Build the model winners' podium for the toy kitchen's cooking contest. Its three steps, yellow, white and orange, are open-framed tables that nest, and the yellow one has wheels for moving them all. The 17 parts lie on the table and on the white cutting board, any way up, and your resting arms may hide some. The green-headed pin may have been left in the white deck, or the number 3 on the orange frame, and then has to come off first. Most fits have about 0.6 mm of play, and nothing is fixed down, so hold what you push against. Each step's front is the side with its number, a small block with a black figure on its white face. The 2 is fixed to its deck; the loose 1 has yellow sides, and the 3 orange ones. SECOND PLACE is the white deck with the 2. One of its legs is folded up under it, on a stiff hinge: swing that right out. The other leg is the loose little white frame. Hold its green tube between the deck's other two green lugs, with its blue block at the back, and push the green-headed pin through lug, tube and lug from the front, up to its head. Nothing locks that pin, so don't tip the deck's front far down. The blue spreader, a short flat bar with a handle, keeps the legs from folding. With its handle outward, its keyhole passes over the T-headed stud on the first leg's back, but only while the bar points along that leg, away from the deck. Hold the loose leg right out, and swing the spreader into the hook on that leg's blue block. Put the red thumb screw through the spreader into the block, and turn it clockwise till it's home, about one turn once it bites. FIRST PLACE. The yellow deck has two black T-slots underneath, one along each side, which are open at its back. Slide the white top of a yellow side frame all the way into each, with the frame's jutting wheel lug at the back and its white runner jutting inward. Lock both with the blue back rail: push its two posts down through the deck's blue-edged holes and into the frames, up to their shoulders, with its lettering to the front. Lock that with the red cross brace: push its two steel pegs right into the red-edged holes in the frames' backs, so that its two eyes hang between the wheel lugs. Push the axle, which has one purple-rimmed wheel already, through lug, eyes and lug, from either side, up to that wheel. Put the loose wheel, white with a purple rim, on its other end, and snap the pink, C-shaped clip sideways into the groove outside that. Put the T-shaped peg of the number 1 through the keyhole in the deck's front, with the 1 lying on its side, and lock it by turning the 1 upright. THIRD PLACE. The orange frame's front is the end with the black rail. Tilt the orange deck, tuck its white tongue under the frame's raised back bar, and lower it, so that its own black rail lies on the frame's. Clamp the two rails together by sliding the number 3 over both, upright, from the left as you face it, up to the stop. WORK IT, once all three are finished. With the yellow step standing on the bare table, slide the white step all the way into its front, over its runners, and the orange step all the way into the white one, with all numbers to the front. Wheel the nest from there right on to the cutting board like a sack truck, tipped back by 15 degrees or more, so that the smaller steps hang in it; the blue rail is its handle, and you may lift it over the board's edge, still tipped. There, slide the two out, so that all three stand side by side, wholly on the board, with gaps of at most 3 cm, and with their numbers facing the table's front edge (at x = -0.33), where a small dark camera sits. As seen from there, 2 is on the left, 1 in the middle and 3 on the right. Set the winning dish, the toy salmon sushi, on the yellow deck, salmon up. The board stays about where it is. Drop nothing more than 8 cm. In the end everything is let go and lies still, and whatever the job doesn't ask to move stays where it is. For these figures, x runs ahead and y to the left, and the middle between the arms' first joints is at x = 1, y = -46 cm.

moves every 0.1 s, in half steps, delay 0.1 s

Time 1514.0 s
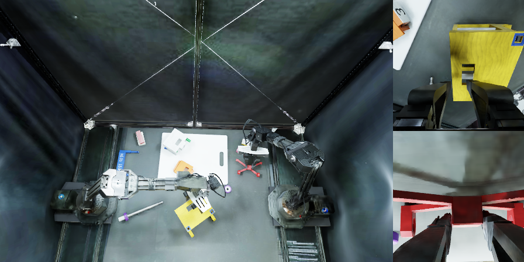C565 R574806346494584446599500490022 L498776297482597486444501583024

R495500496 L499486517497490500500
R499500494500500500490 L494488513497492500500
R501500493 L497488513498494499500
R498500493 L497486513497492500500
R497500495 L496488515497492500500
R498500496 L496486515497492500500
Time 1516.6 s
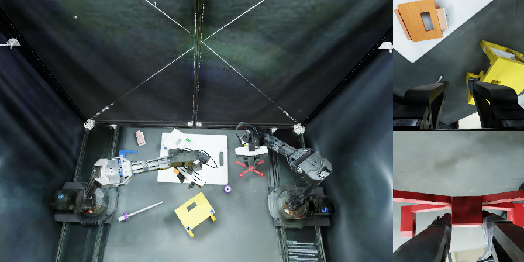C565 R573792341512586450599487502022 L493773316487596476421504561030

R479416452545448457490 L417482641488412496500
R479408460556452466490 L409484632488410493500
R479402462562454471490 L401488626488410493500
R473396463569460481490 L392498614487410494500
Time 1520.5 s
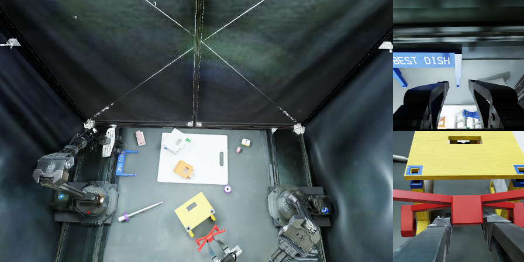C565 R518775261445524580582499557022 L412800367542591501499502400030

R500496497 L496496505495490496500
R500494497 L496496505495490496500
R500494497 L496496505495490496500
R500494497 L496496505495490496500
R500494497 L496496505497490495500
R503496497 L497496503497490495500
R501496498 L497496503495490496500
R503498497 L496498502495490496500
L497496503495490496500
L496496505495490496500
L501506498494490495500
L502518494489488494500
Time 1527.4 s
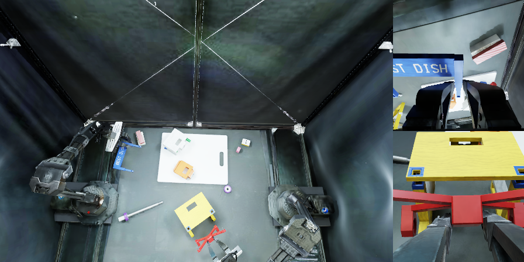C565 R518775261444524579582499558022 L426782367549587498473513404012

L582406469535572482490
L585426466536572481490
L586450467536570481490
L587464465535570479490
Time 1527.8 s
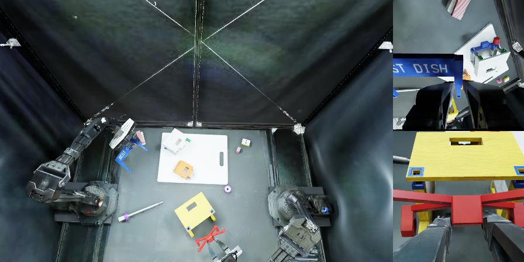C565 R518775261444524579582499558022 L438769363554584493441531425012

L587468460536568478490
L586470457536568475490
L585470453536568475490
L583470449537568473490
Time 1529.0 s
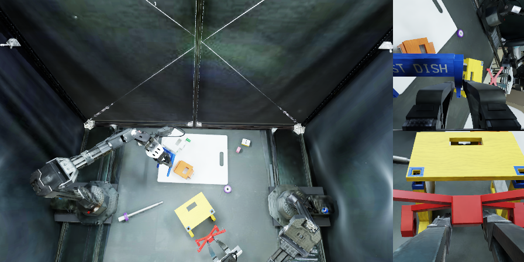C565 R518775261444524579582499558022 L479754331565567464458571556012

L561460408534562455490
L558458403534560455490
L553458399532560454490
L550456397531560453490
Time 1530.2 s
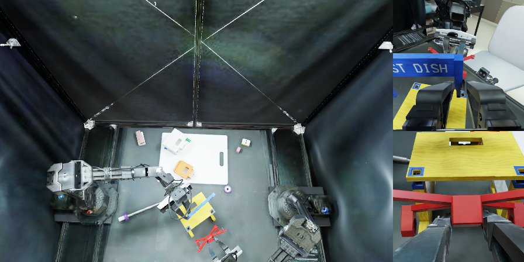C565 R518775261444524579582499558022 L498756279554545429575513565012

L501520470500508490490
L501506486
L501498493500500497490
L503490497
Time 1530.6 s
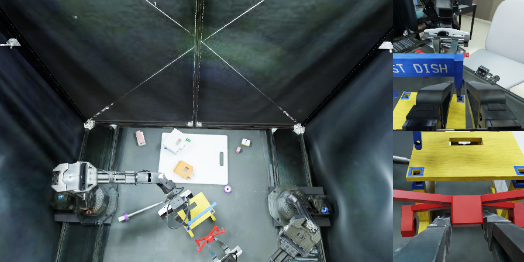C565 R518775261444524579582499558022 L498761273552542426581505559012

L501490496
L499492494
L499492494
L501492496
L501490496
L499492494
L499492494
L499490494
L499490494
L499492494
L501492496
L501490496
L499492494
L499492494
L501490496
L499492494
L496494489
L494498485500504497490
L494510482
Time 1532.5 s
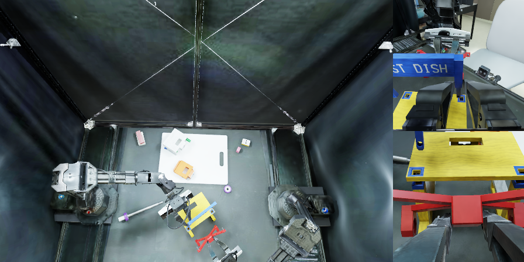C565 R518775261444524579582499558022 L498761273552542426580504559012

L495522478501504498490
L497526482501502498490
L497522485
L499516489
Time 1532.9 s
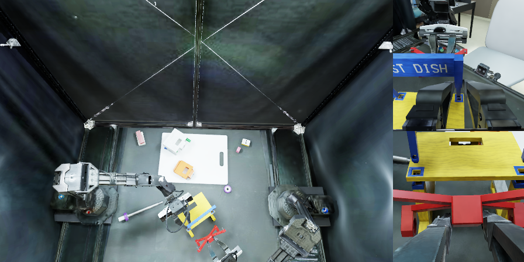C565 R518775261444524579582499558022 L498764271552543426581502558012

L499512492
L498510493
L498506493
L497504495
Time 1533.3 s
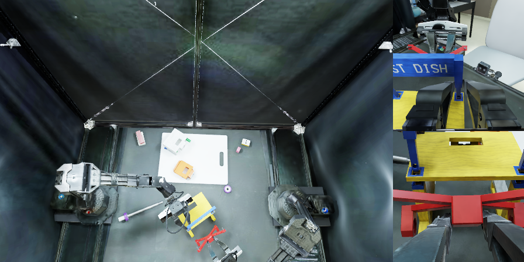C565 R518775261444524579582499558022 L498767270552543426582502558012

L498502496
L501496498498500499490
L503492500
L501490498
L501492498
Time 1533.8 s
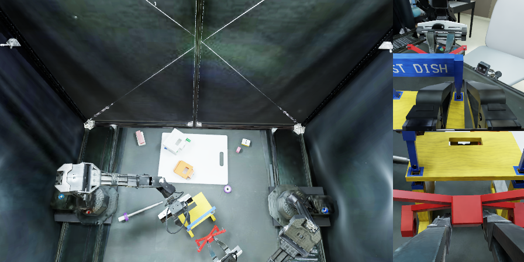C565 R518775261444524579582499558022 L498767270551543426582501557012

L503490497
L504490498
L503490497
L504490498
L504490498
L504490498
L504490498
L504490498
L504490498
L504490498
L504490498
L504490498
L504490498
L504490498
L507478495498502493490
L510466490499502489490
L505484491498502493490
L498506496498500499490
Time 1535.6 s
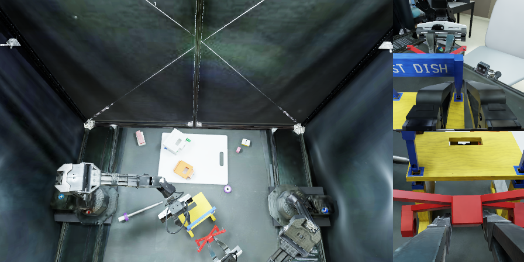C565 R518775261444524579582499558022 L498767270551543426582501557012

L499510502
L499514507500498500490
L502510507
L501510506
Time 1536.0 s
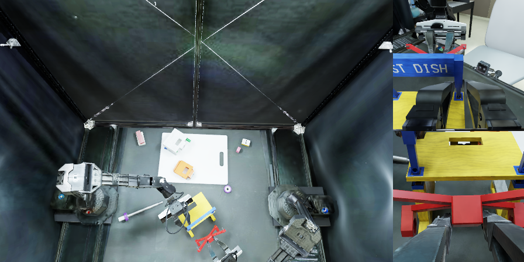C565 R518775261444524579582499558022 L498768270551543426582500557012

L502510504
L501510506
L501512506
L499514504
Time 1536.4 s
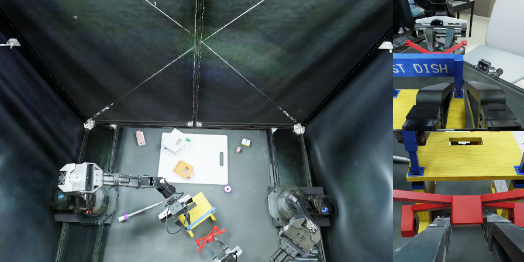C565 R518775261444524579582499558022 L498770270551543426582500557012

L502514504
L500514503
L500512503
L500508503
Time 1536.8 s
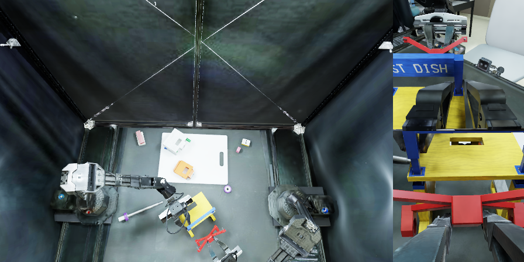C565 R518775261444524579582499558022 L498773270551543426582500557012

L500504503
L499500504
L500498500
L500494500498500499490
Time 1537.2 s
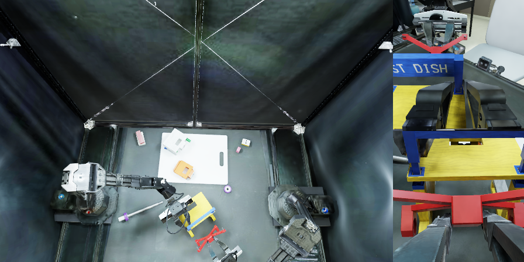C565 R518775261444524579582499558022 L498774270551543426582500557012

L498496499
L500494497
L501494498
L500494500
L500494500
L500494500
hold
L500494500
L500494500
L500494500
L502496501
L502494501
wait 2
L500500503
L502506504
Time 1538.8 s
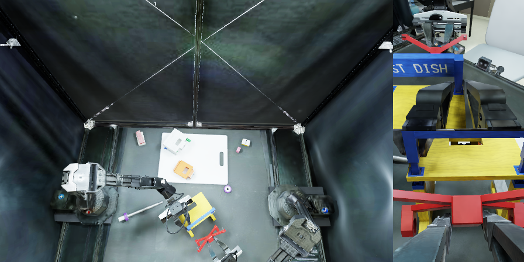C565 R518775261444524579582499558022 L498774270551542425582500557012

L502512504500498500490
L500518503
L498522499
L496520492500500500490
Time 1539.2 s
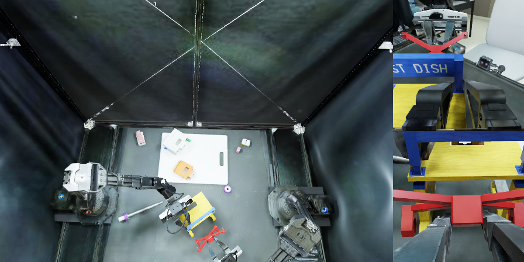C565 R518775261444524579582499558022 L498775270552542426582500557012

L498520493
L498516493
L498514493
L495514493
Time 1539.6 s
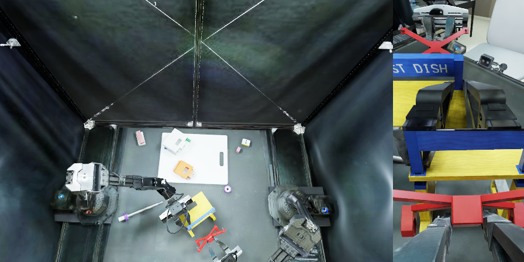C565 R518775261444524579582499558022 L498777270552542426582499557012

L495510493
L495512493
L497510497
L497506500
L497508500
L498506499
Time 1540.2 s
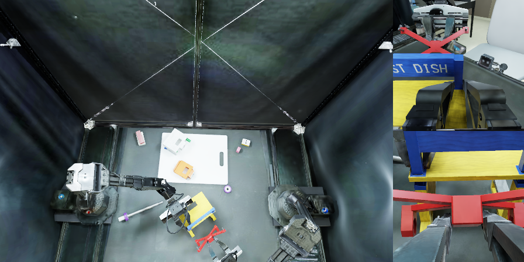C565 R518775261444524579582499558022 L498778270552541426582499557012

L498504499
L498506499
L498504499
L498506499
L498504499
L498504499
L498504499
L498504499
L498504499
hold
L500504500
L500504500
L500504500
L500506500
R501510508494504495490 L500504500
R502520520486508489490 L500504500
R508542522469512478490
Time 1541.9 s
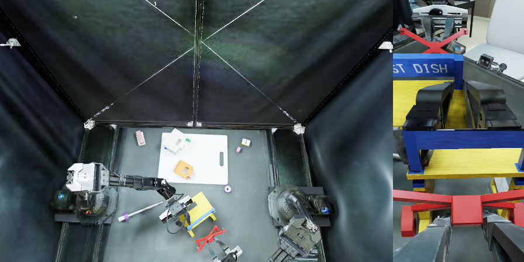C565 R518776261445527579582499557022 L498778270552541425582500557012

R511560522456516472490
R514570514447516467490
R519572505444516467490 L500504500
R514554499455514476490 L500504500
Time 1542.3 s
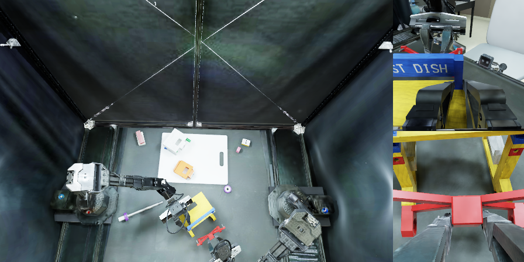C565 R520786263458555572586499551022 L498778270552541425582500557012

R510538498467510484490 L500504500
R505520497481504492490 L500504500
R504508501491502495490
R500504503
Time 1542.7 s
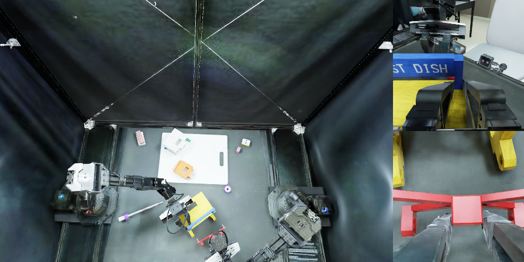C565 R522792262467571563589501546022 L498778270552541425582500557012

R499504504
R499504504 L499504502
R499504504
R499504504
R499502504
R499502504
R499504504
R499502504
R499504504
R499502504
R499502504
R499504507
R499502504
R499502504
R499502504
R499502504
R494510513503500500490
R492516522
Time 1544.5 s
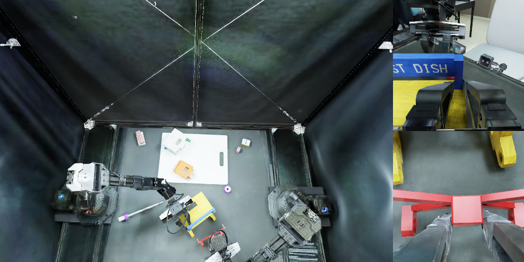C565 R522793262467571562589501546022 L498778270552541425582500557012

R489522532
R487528536
R486526533
R488522531
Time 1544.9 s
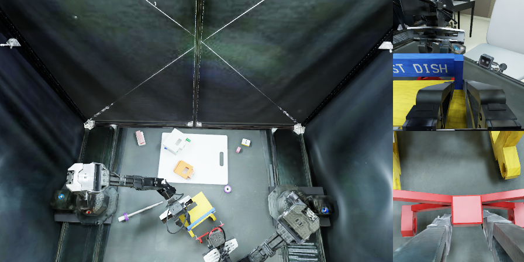C565 R520795266467571562589501546022 L498778270552541425582500557012

R487516528
R487514526
R491514521
R493512518
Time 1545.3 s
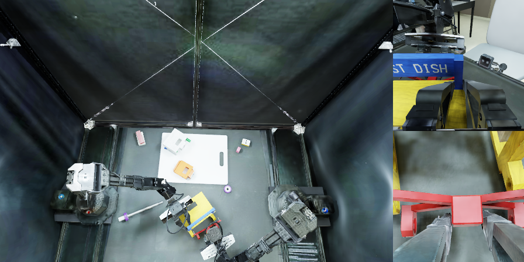C565 R517797270467571562589501546022 L498778270552541425582500557012

R497510510
R501508508
R500506503
R500502497501498498490
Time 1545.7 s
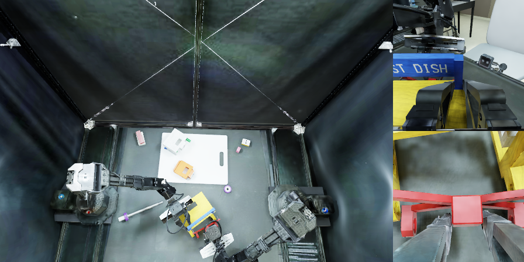C565 R517797271467571562589501546022 L498778270552541425582500557012

hold
hold
hold
hold
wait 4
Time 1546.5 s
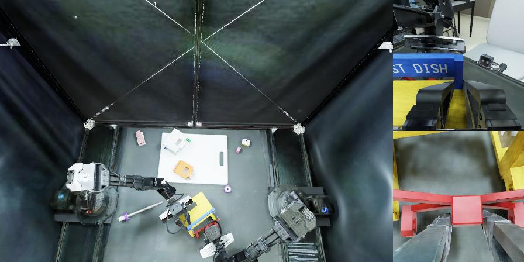C565 R517797271467571562589501546022 L498778270552541425582500557012

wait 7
R495498496499500502490
R491496492 L498504499
R489498491497498500490
R489500491
R494502501500492500490
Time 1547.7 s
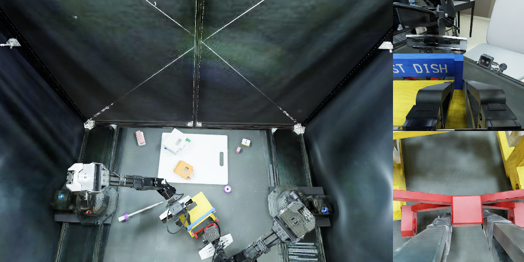C565 R515797270467571562588501547022 L498778270552541425582500557012

R497500510500488500490
R496500515502482501490
R496496515500480503490
R497494513499484502490
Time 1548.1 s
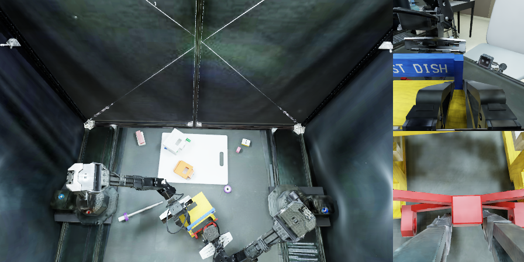C565 R515798271463571560585500553022 L498778270552541425582500557012

R498494512499488502490
R501494508499494502490
R501494508
R500494503
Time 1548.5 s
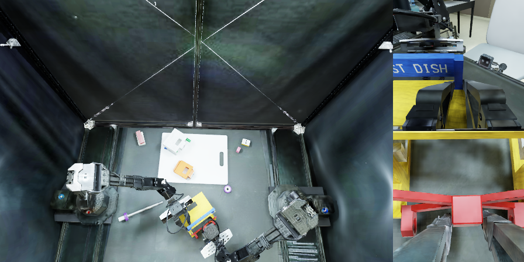C565 R514798272459571557581500558022 L498778270552541425582500557012

R498496499
R500496500
R500496500
R499496502
R499496502
R500496500
R500494500
R500494500
hold
R499496502
hold
R498496499
R500494500
R498494499
R501492506
R500492513503500500490
R496492512502502501490
R488492511
R485494509
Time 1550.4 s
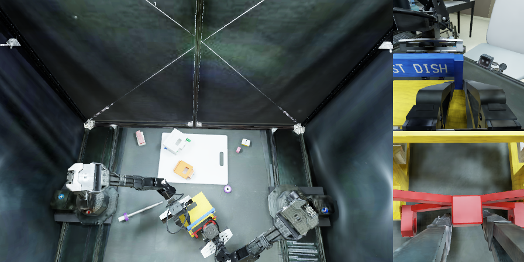C565 R514798272459571558581500558022 L498778270552541425582500557012

R487496510
R488498511
R484496513
R485496516
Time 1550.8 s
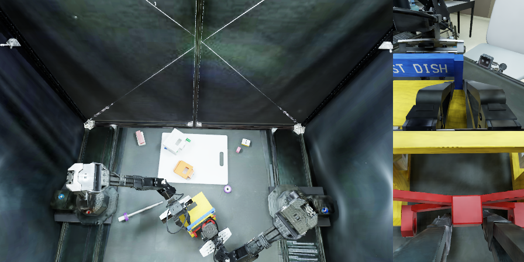C565 R513797273459571558582500558022 L498778270552541425582500557012

R483496517 L499504502
R481494520 L500502500
R480496522
R486496514
R488496508
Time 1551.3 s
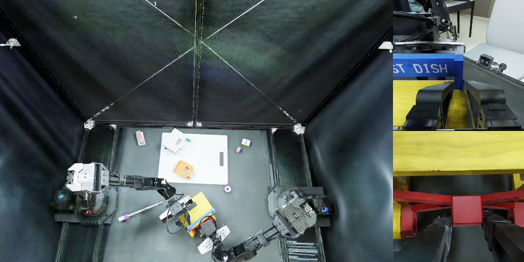C565 R512797275460571558582500558022 L498778270552542425582500557012

R488496508
R488496508
R494498511 L500504500
R498498509 L500504500
R495498509
R498498509
R497498507
R495498509
R495496509
R497498507
R495496509 L500504503
R497498507
R497498510
R495498509
R497498510
R498498509
R495498509
R498496512 L500502500500500500515
R499496514 L497502500500500500515
R497498503 L504496501498500499512
R496498492499500502490 L508488499499502494500
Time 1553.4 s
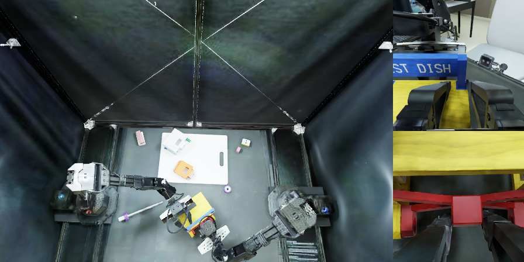C565 R511798275459571558581500558022 L498778270552541426582500557024

R498500490 L507484501501502493500
R498502493 L506480502501500493500
R498500493 L494484508500500497500
R499500494 L481484513500500500500
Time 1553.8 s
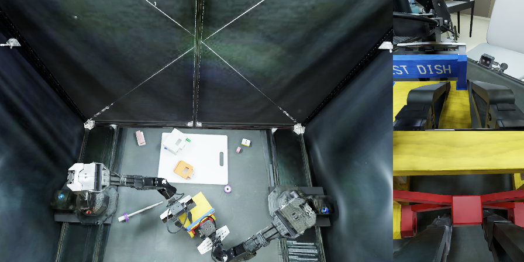C565 R511798275459571558582500558022 L499778270552542425582499557025

R499500494 L473476527
R499500494 L469468539
R499500494 L456452532493500505500
R499500494 L442440520490502510500
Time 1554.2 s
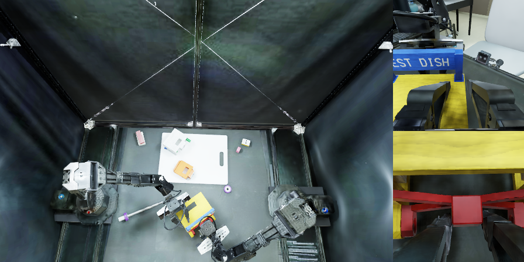C565 R511798275459571558582500558022 L495777273551543425583499556025

R499500494 L413430494488508524500
R499500494 L391422479488512534500
R499500494 L369426468490514544500
R501502496 L354434467495514550500
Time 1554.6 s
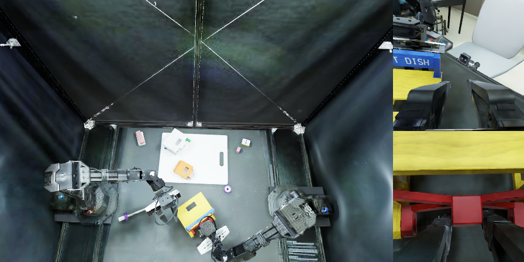C565 R511798275459571558582500558022 L479766273539546420583520552025

R499500494 L346448478503506557500
R499500494 L341460490511502560500
R499500494 L341476502521494563500
R499500494 L341484512527488565500
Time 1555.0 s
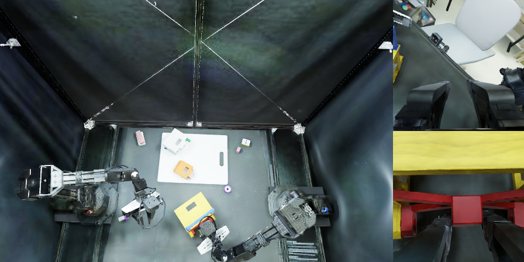C565 R511798275459571558582500558022 L453758271519559422570548553025

R499500494 L354500521532480562509
R499500494 L366514528536474560509
R499500494 L401540528539466557505
R501500496 L427562523540460553500
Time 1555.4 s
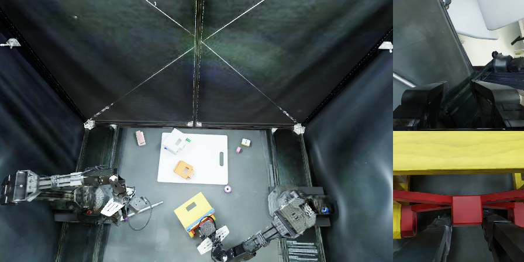C565 R511798275459571558582500558022 L429759275502578437537558573033

R501498496 L456588516543458548500
R501498496 L473606514546456545500
R501500496 L479616514551454536500
R499500494 L482620516556452530500
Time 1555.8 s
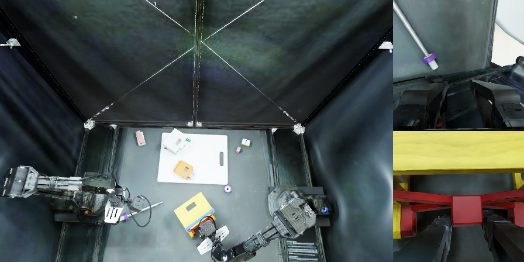C565 R511798275459571558582500558022 L421774279492591459497540591033

R501498496 L482612516553456517500
R499500494 L482604519551462510500
R501498496 L487576516539472503500
R501500496 L490556512528482500500
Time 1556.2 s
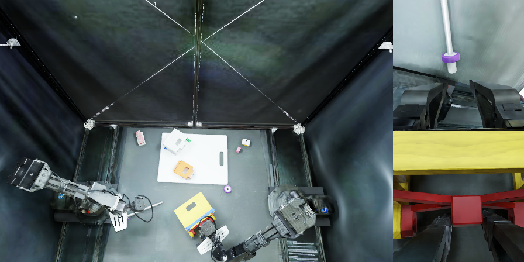C565 R511798275459571558582500558022 L418792281489598486466509594033

R501500496 L492532509516492500500
R501500496 L493516505507498501500
R502500501 L496506502
R502502507500500500490 L499502502500498500500
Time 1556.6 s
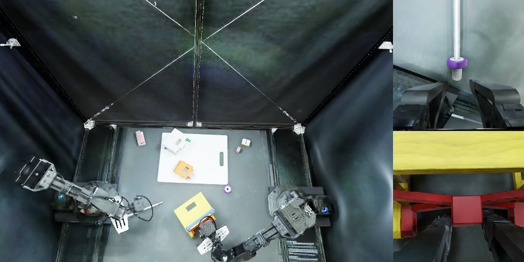C565 R511798275459571558582500558022 L418797282491599495461501592033

R502502510
R502502507
R502502507 L497502500
R504502508 L497502500
R502502507 L497502500
R502502507 L496502502
R504502508
R504502508 L496502502
R502502507 L496502502
R504502508 L496502502
R504502508
R502502507
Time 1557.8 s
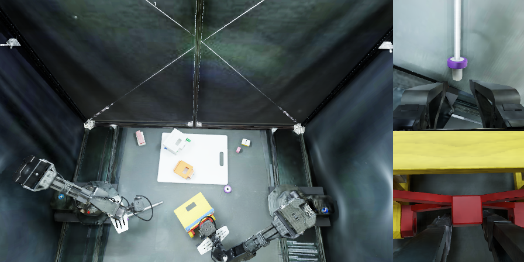C565 R511798275459571558581500558022 L418797283491599495460501592033

R502502507
R502502507
R502502507 L497510497
R502502507 L493520497500500503500
R505502504 L494534498
R503502505 L494544498502502501500
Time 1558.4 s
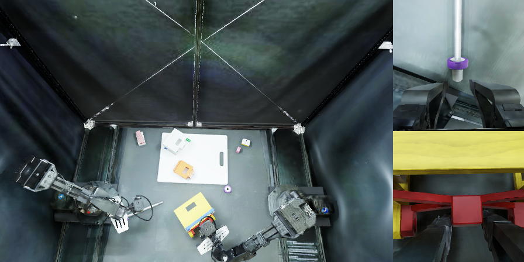C565 R511798275459570558581500558022 L417799282490599494460501591033

R503502505 L495544496
R502500504 L495538496
L497526497
R502502504 L496520499
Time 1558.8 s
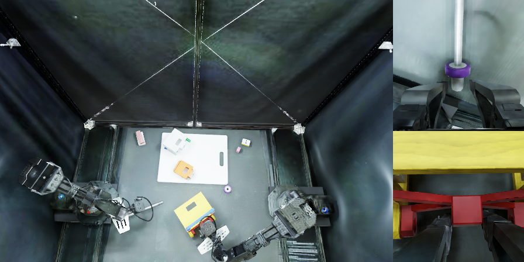C565 R511798275459570558581500558022 L417806282491599495459501591033

R503502503 L496510499
L496506499
L497502500
R502502504 L503500500
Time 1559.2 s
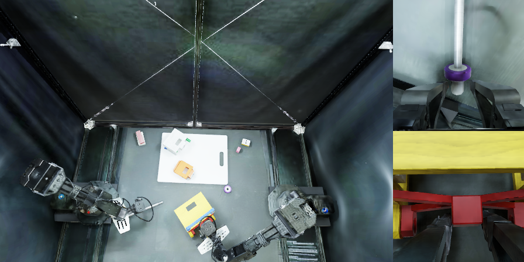C565 R511798275459570558581500558022 L417807282491599495459501591033

hold
R502502504
R502500504
R502502504
hold
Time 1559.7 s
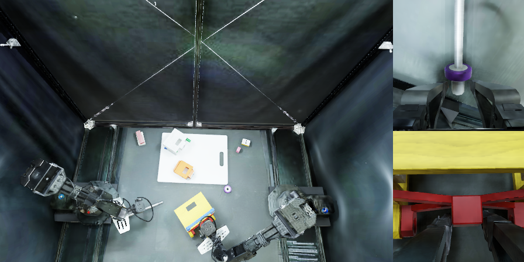C565 R511798275459570558581500558022 L417808282490599495460501592033

L504498498
hold
R502500504
hold
hold
hold
hold
R502502504
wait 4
L501500498500498497467
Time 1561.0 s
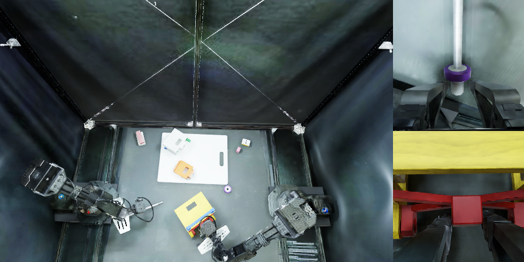C565 R511798275459571558581500558022 L417807282490599495460501592033

L504500498500498497467
L500500500500500497480
L500500500500500500483
L500500500500500500483
